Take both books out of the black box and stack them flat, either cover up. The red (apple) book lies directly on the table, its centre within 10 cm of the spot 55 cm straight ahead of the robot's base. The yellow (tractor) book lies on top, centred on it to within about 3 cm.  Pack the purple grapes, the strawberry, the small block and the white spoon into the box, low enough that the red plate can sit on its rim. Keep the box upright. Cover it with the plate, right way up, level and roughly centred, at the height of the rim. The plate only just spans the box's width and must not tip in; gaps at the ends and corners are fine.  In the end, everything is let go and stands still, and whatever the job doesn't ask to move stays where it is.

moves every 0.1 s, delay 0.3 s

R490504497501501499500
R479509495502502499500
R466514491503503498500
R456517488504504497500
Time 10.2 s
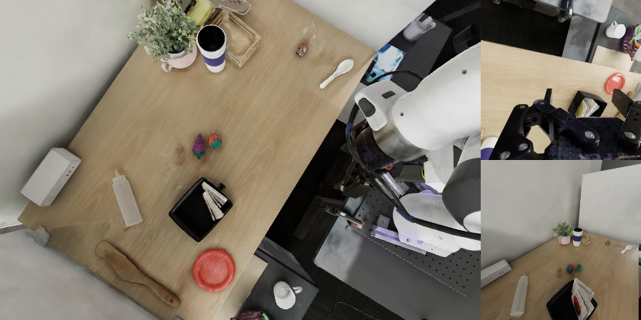C585 R553646256484595474471470409088e665554216

R450518487504505496500
R460512491502504497500
R458512492502504497500
R456512493502505498500
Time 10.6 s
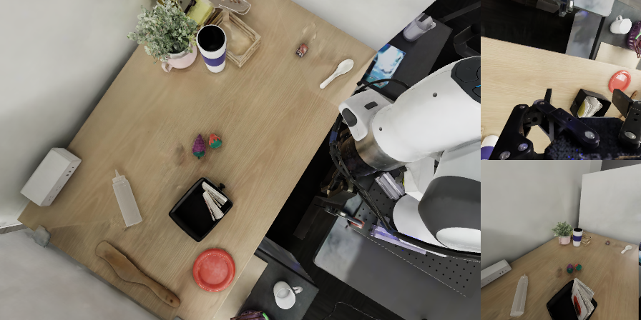C585 R546650253486597478469475408088e659552217

R451513491502506498500
R458511491502505498500
R457513491502504497500
R454514491503504497500
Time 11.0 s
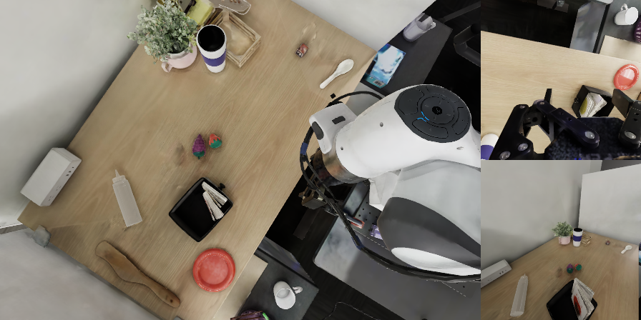C585 R536655251488598482465479409088e649550220

R450515491504505497500
R458513494504504497500
R457514494504504497500
R455515495504504497500
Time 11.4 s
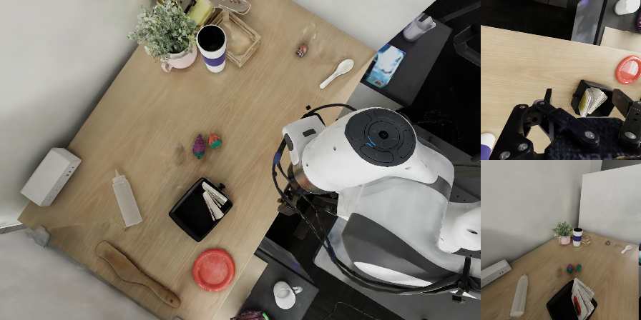C585 R525659247489598485461482410088e638549222

R451516494505505497500
R459513495504504497500
R457514494504504497500
R454515494505504497500
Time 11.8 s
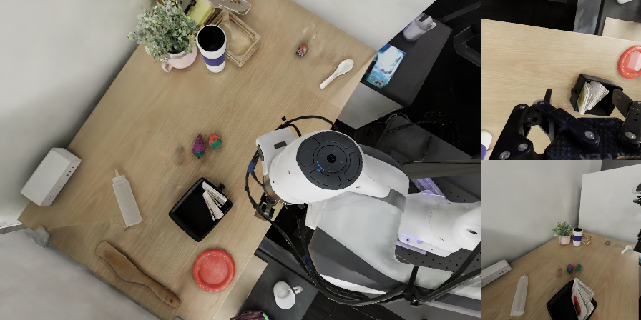C585 R515663244491599488457486411088e627550225

R449516493506505497500
R457513494504504498500
R456515493504504497500
R455516494505504497500
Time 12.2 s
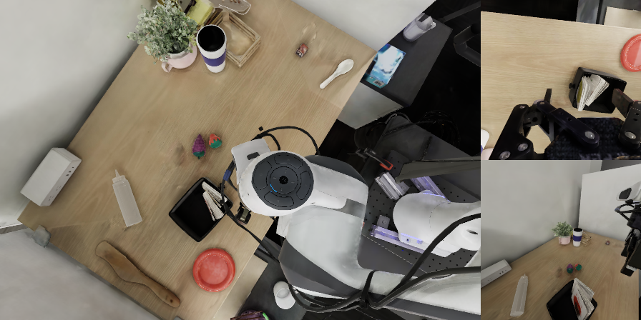C585 R504668242494600492454490412088e616553227

R451518493505505496500
R460514494504504497500
R464520496503503496500
R470523499503502496500
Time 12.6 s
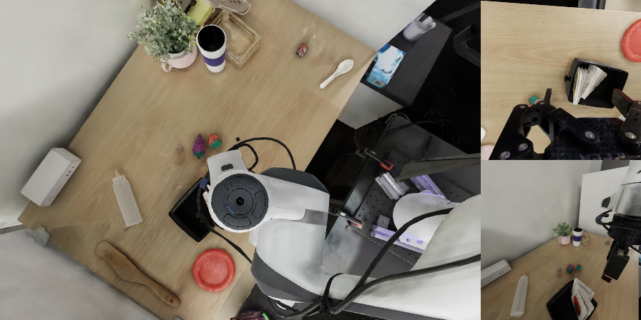C585 R493672239495600496450494413088e605557229

R473524500503502497500
R479518501503502497500
R482516502502502498500
R485514503
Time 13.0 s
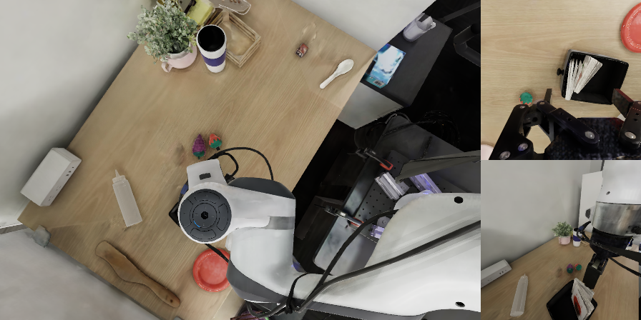C585 R484679237497600498448497415088e595563229

R488513504
R489512504
R489510504
R490506504
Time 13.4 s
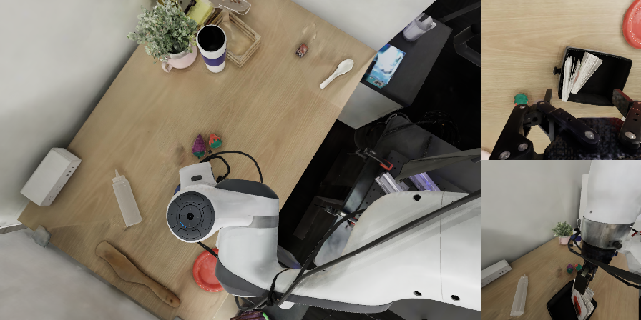C585 R480684236499600498447498415088e589567230

R490506504
R490506504
R490507504
R490507504
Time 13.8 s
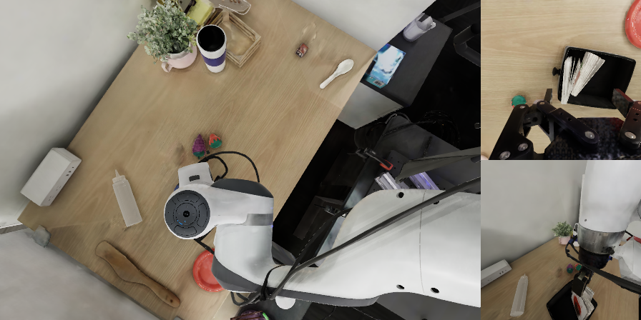C585 R479688236500600498447498415088e587569231

R491505505
R492502505
R493500505
R493499505
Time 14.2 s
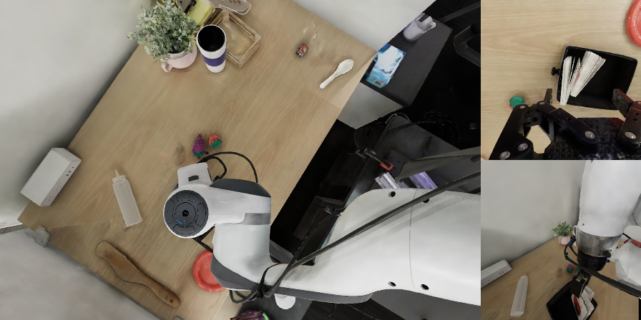C585 R478690236500600498447498415088e585570231

R493499504
R493499504
R494499504
R494499504
R494499505
R494499505
R494499505
R494499504
R494499504
R495500503
R495500503
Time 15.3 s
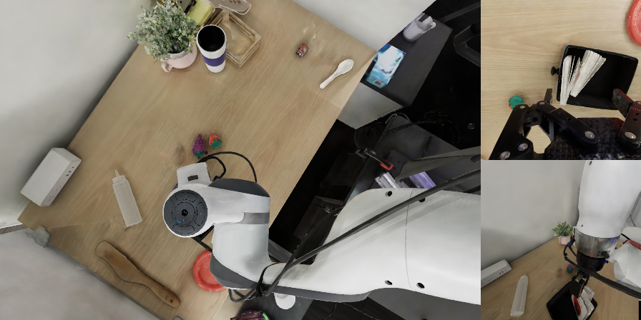C585 R478690236499600498447498415088e585570231

R496500503
R496500503
R496500503
R496500503
R496500503
R497500502
R498500501
hold
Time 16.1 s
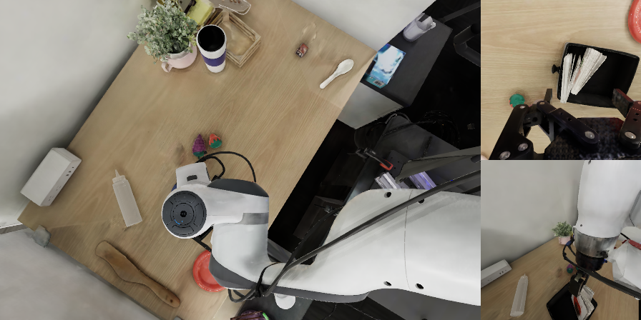C585 R477690237499600499447499415088e585571231

hold
hold
hold
R502508498
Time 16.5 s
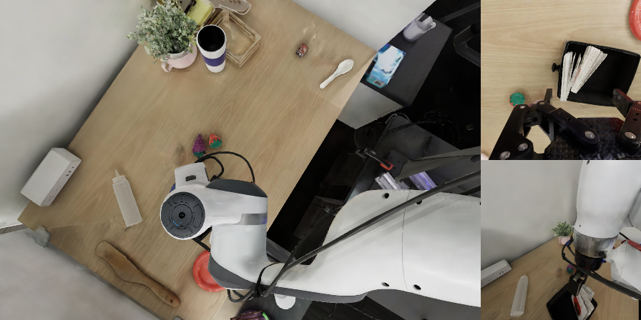C585 R476690237499600500447500416088e584571230

R504516496
R505527496
R506535496
R506535498
R506531499
R505523500
R504516500
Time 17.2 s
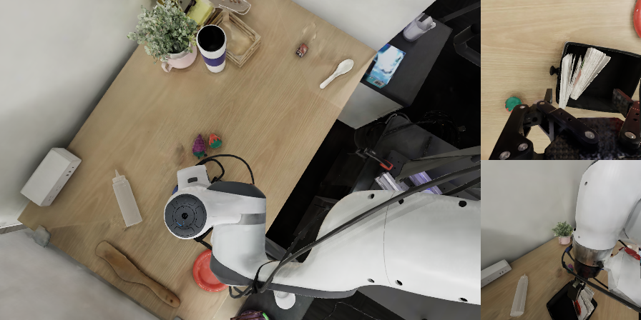C585 R477697236499600500447500415088e582573230

R504510500
R504507499
R504504499500501500460
R504502499500501500460
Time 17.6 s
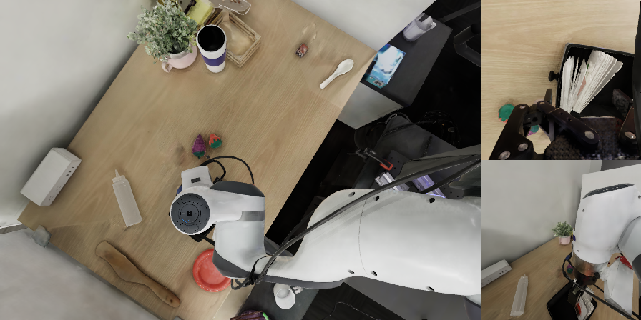C585 R477705236499600500447500415088e579577231

R503500500500501500460
R503500500500501500460
R503500500500500500460
R503500500500500500460
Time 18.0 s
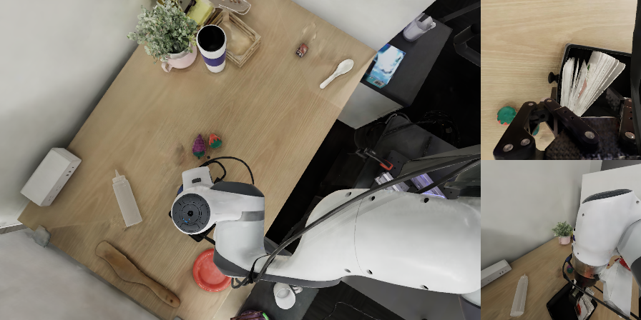C585 R477706236500600500446500416070e578577231

R503500500500500500460
R503500500500500500465
R505501500500500500474
R505501500500500500474
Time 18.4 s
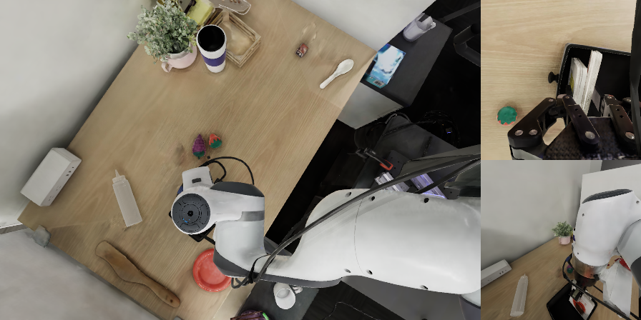C585 R477706236499600500446500416031e578577231

R505501500500500500474
R505501500
R505501500
R505501500
R505501500
R508489500
R510478500
R510456500
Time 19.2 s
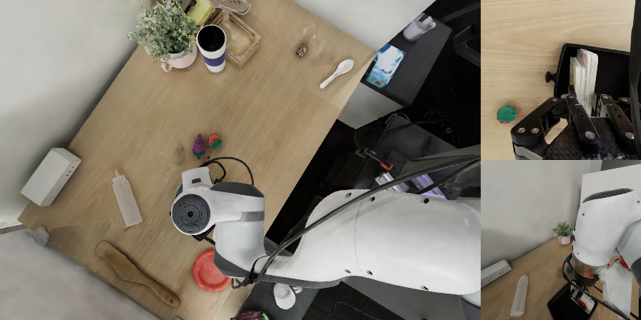C585 R477706236499600500446500416027e578577230

R507434499
R510426504502499498490
R515426509505498497490
R523450517511495494490
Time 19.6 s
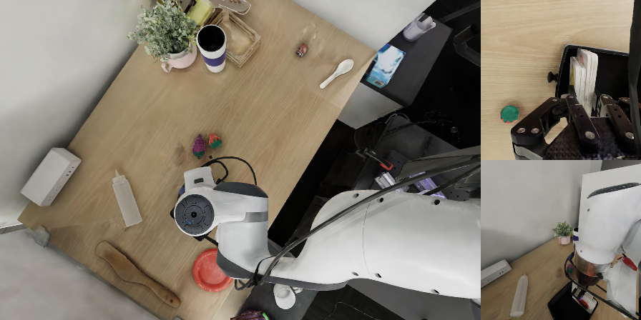C585 R478702236498600501446500416027e581574230

R528474524517493492490
R532495529520492491490
R532506530522492491490
R532508532522491491490
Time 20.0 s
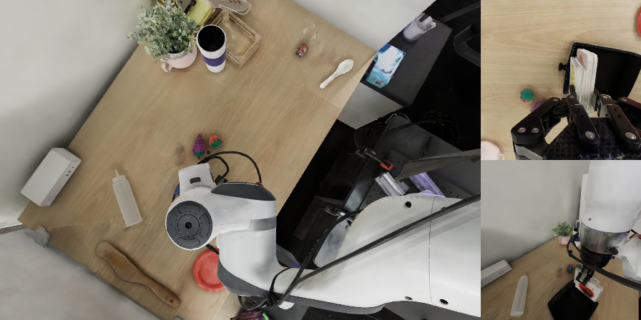C585 R481685240500600508449507415026e588567228

R531506534523491491490
R530504535523491491490
R529503535523492491490
R529503535523492491490
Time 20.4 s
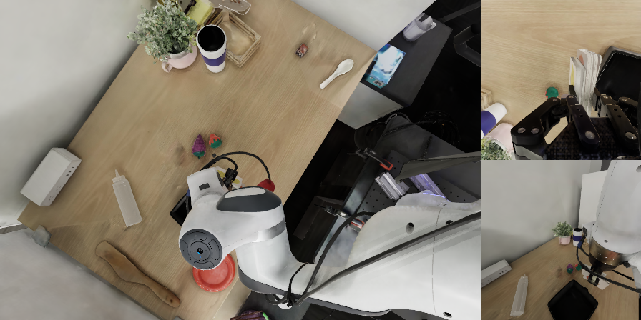C585 R490689250506595531458531414027e589566226

R528503535524492491490
R527505536524492491490
R526506536524492491490
R524507536524492491490
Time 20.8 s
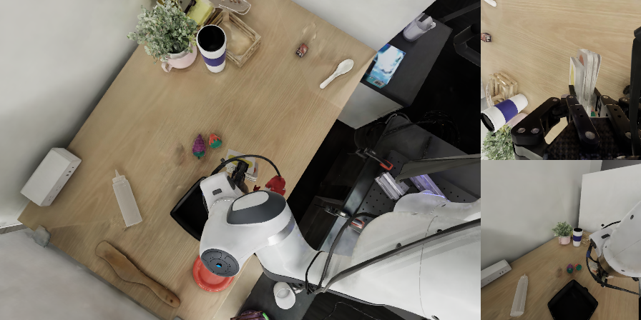C585 R500693261510584553470553421027e589566223

R523506536525492491490
R520507534525492492490
R517507532525492492475
R515512530522494494474
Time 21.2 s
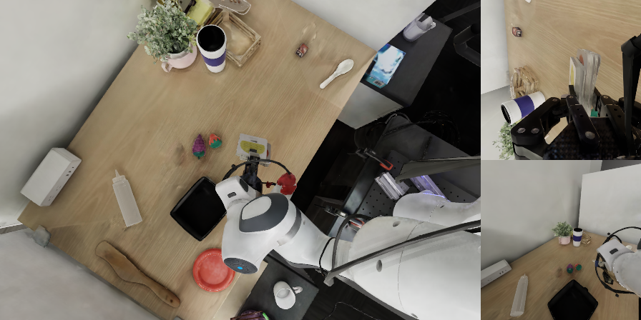C585 R509698271510569572483572433026e587568220

R513516529520496495475
R506510522514499497490
R502512519512500498490
R498511516511500500490
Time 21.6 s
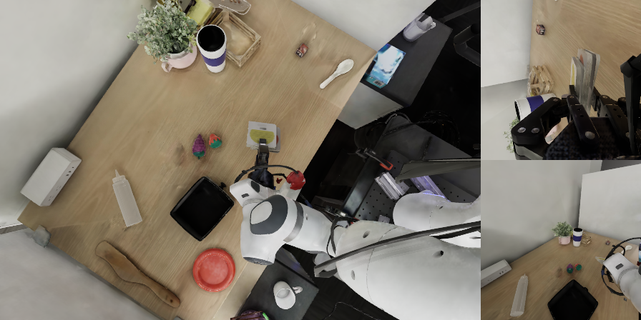C585 R517703280508551586494586449026e582573217

R495511515510500500490
R493508512509500500490
R491507511508500500490
R490505510508500500490
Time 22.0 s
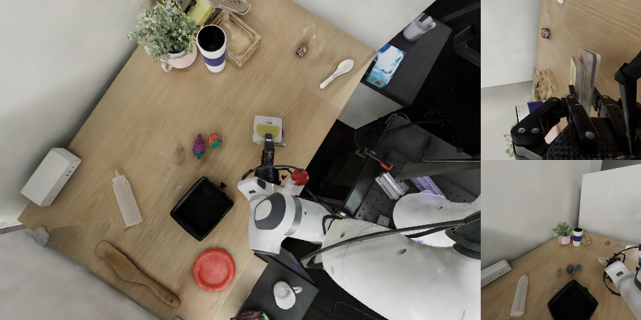C585 R522710285508544590497590457027e577578216

R489503509508500500490
R489502508507501500490
R489500507507501500490
R489500506506500501490
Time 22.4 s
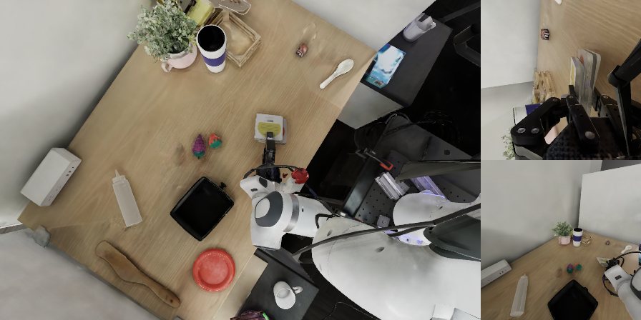C585 R523715288508540591497592460027e574583215

R489501505505500501490
R489502504505500500475
R490502504504501500474
R490501504503501501474
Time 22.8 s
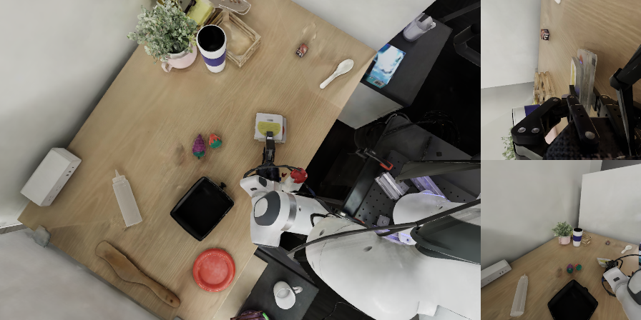C585 R523717289508538592497593462026e572586214

R490501503503501501490
R491501503
R491501503
R491501503
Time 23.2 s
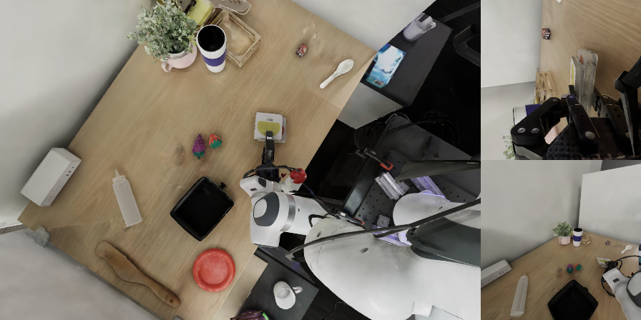C585 R523717289508536593497593464027e571587214

R491501503
R491501503
R492500503
R494500502
R497499500
R499499500
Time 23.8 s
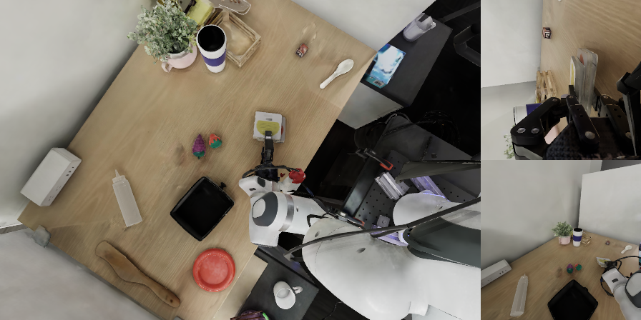C585 R522717289508535593497594465027e570588214

hold
hold
hold
hold
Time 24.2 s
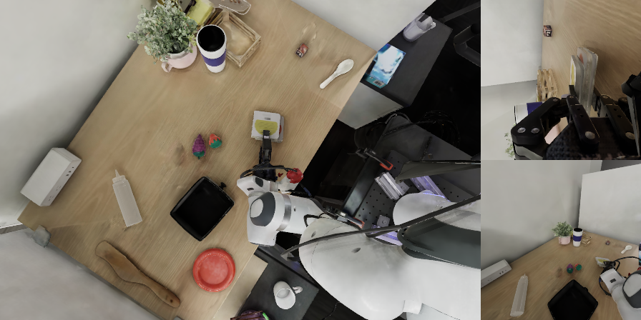C585 R521718290508534594496594466026e570589213

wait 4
R501499499
R502499499
R502499499
R502499499
R502499499
R502499499499500499514
R501499499499500499507
R501499499499500499508
hold
hold
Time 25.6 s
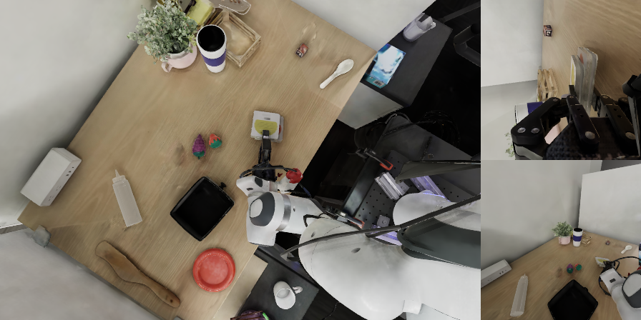C585 R520718290508534594496594466029e569589213

hold
hold
hold
R501499499
hold
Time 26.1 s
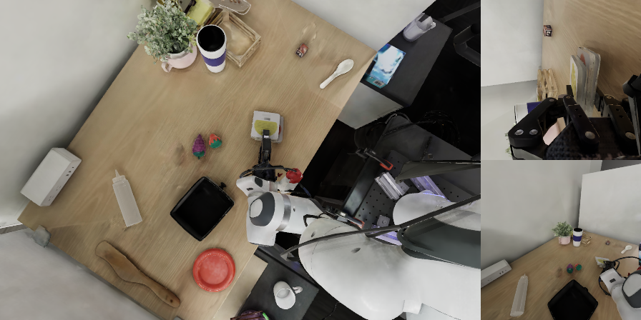C585 R520718290508534594496594466034e569589213

hold
R501502500496500500500
R502504501492500501500
R502505502485500502506
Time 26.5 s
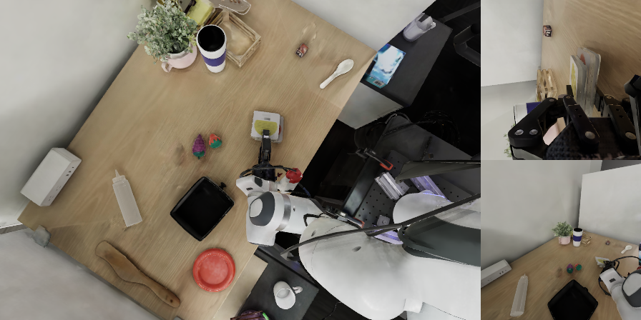C585 R520718290508535594497594466034e570589214

R503505503479500502506
R503501502475500503515
R504498500472500503511
R505498493471500503522
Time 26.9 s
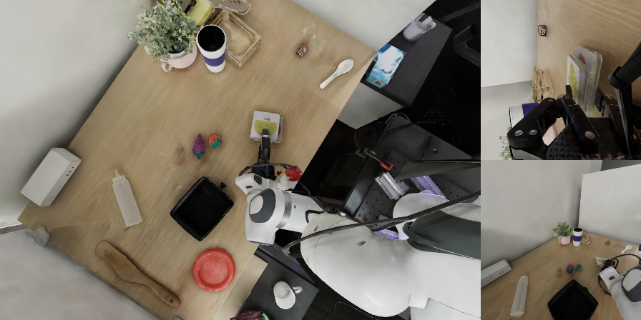C585 R520719290508541591496591459038e571587217

R505499486471500503514
R505488480472499503517
R505476477472499503508
R507462481473499503505
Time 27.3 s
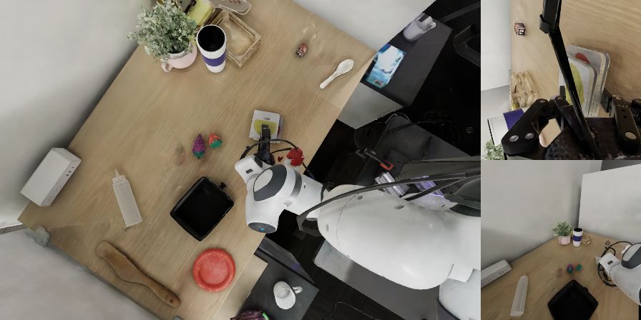C585 R519719291507564577493577437057e577578226

R510452485473499504500
R522459499477494502500
R533470510482489501500
R538483514487487500500
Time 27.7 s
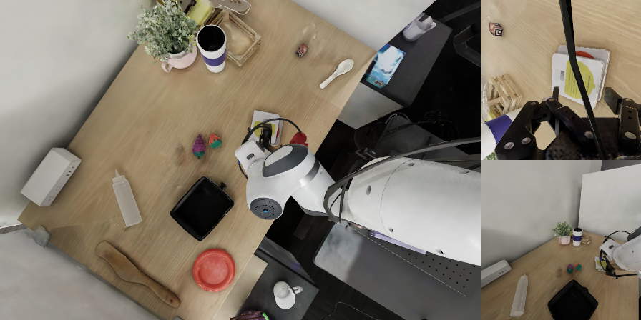C585 R519712287507582556491557418070e588569233

R540495516489487499493
R539500516490487499493
R538502518490487499495
R528502513493490500500
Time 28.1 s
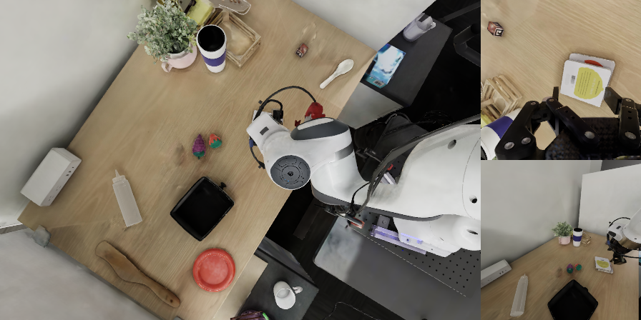C585 R526701292502591542499542409069e602560238

R528501515493490500500
R529501516493489500500
R533500521492487500500
R526501516494490500500
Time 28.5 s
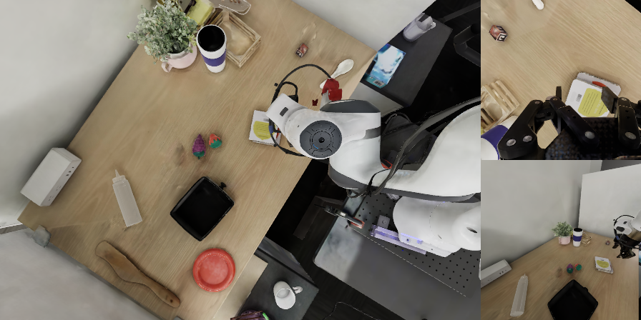C585 R536700299501594534511534407063e609557241

R527500517494490500493
R528500517494489500493
R531500521493488500495
R524500516495491501500
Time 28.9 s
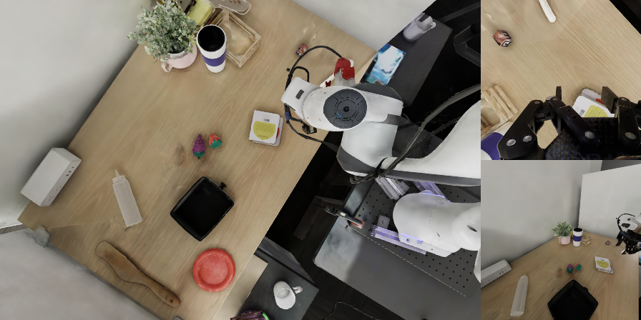C585 R546699307499596527522527406062e613556243

R525500518495490501500
R526500519494489500500
R531500523493488500500
R526501519495491499500
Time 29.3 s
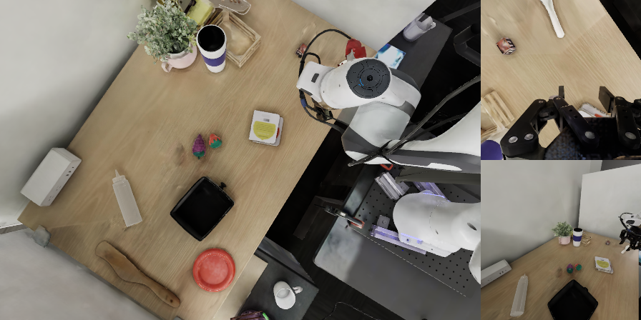C585 R554699314498598521532520407056e617556245

R527500521495491498493
R527499522494490498493
R529499527493488498495
R522499522495491498500
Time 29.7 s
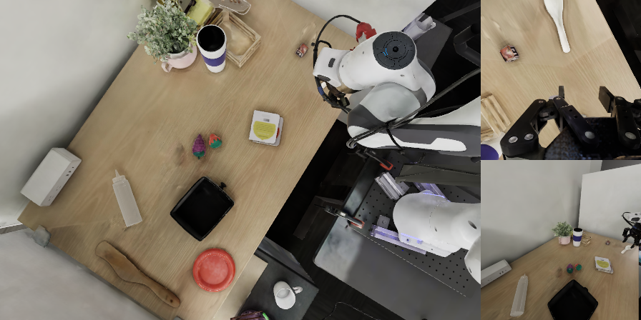C585 R563698320496599515542515411055e620555246

R524501525494491498500
R525503526493490498500
R528504530492489497500
R525515533493490498500
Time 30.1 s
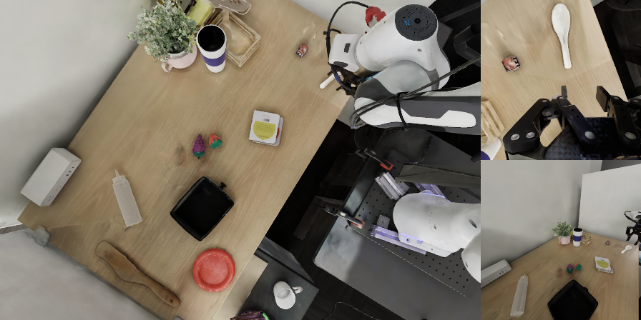C585 R572697327497600509552509415049e622555248

R518524531494493498500
R511531527495495498500
R504528519496497498500
R499527515497499498500
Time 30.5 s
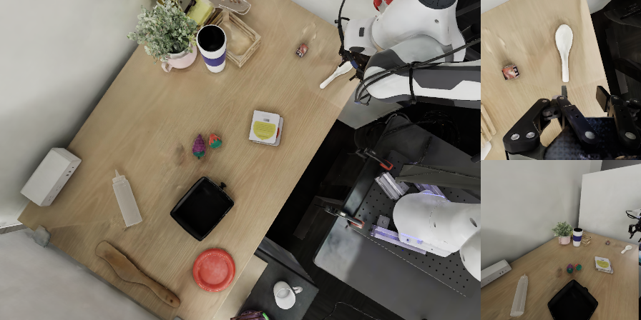C585 R581696334498600503561504421048e623556251

R497525513
R497523511
R497522511
R497521511
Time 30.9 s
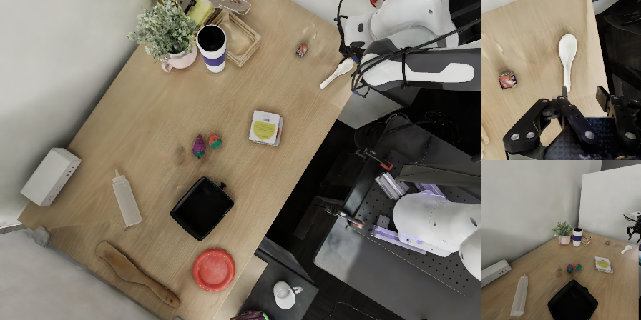C585 R583702338499600500565501424048e621559258

R497518510
R497517510
R497518510
R497519511
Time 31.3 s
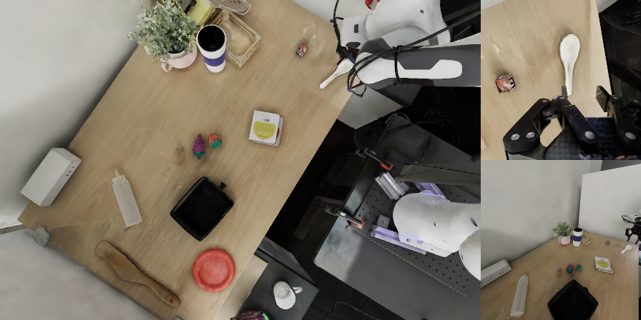C585 R583705339500600498565499424048e620561261

R497518510
R497515510
R498513509
R498511509
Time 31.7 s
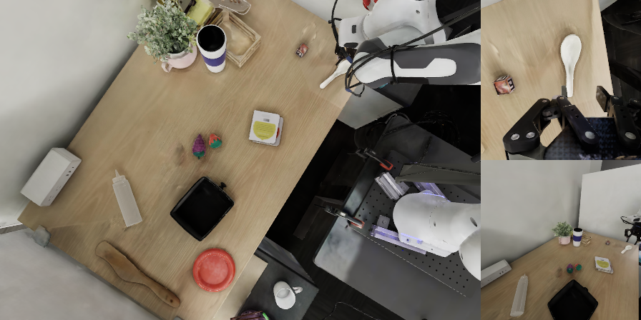C585 R583707340500600498565498424048e619563262

R498510509
R498510508
R498511508
R498511508
R498511508
R498511508
R498511508
R499510507
R500507505
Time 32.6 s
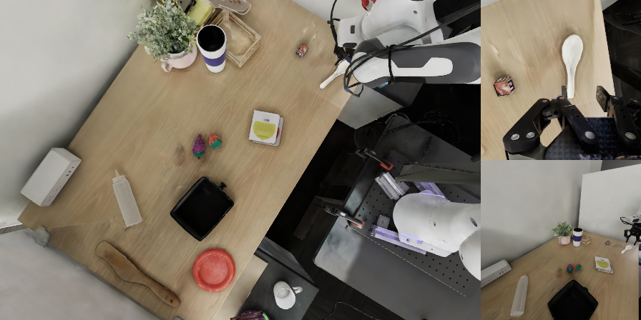C585 R582708340500600498565498424048e618564264

R500503503
hold
R501498501
R501497500
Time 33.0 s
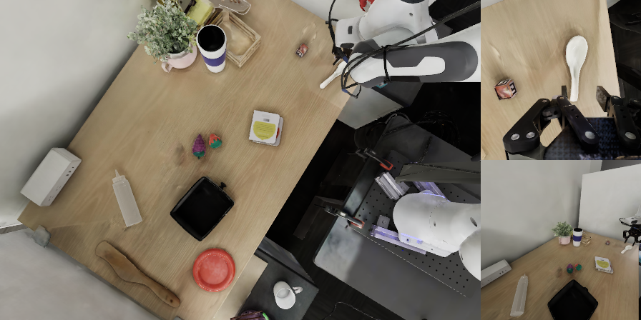C585 R582711342500600499564499424048e617565265

R502497500
R502498499
R502498499
R502498499
R502498499
R502498499
R502498499
R502498499
R502498499
R501498499
R500498499
R500498498
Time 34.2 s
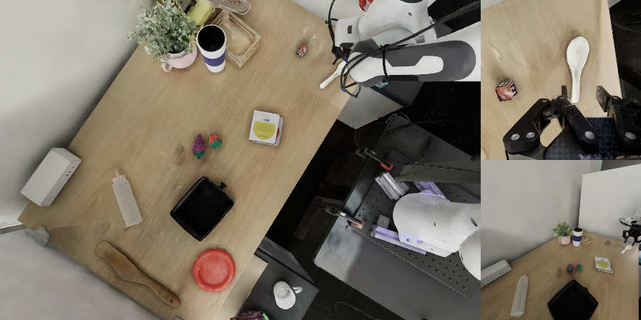C585 R582711342500600499564499423048e617566266

R499498498
R498509499
R496521499
R496532499
R496540498
R496537499
R495530501
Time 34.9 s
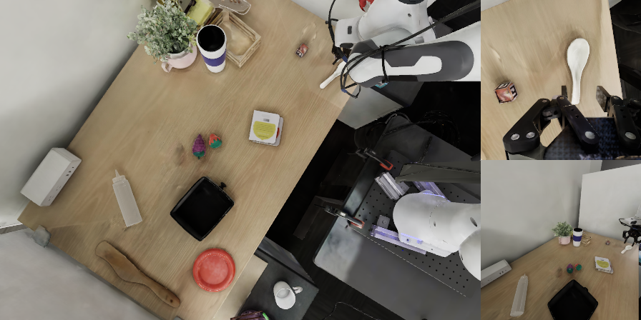C585 R582713343500600499564500423048e616566267

R494521502
R493514503
R493508502500499501460
R493504502500499501460
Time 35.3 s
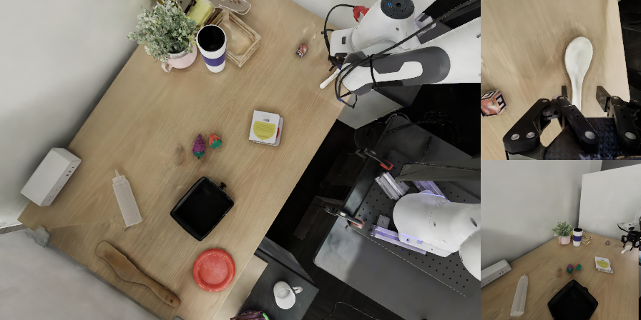C585 R583723342500600499564499423048e614571272

R494503501500499501460
R494502501500499501465
R494502500500499501475
R494503500500499501483
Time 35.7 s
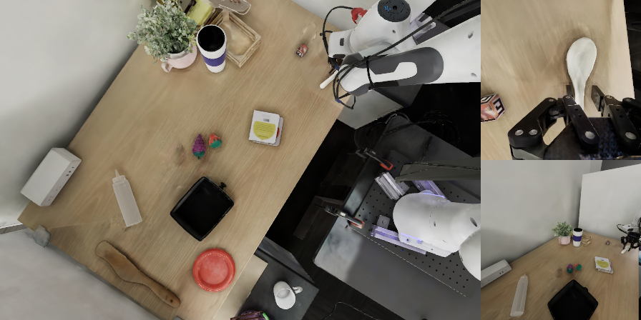C585 R583725342500600499564499423030e613573273

R494503500500499501483
R494503499500499501483
R494503499
R494503499
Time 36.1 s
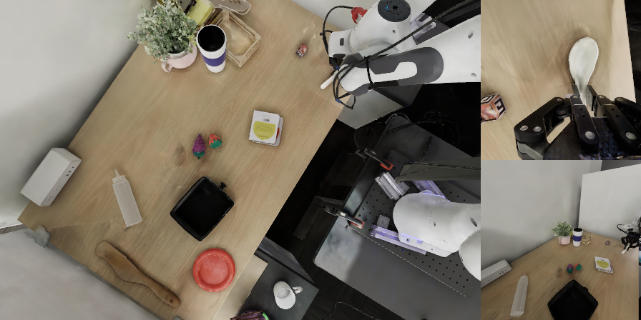C585 R582725343500600500564500423018e613573273

R494503499
R494503499
R495490499
R497478499
R496455496
R495434492
R485424478498498499490
R478422464498497499490
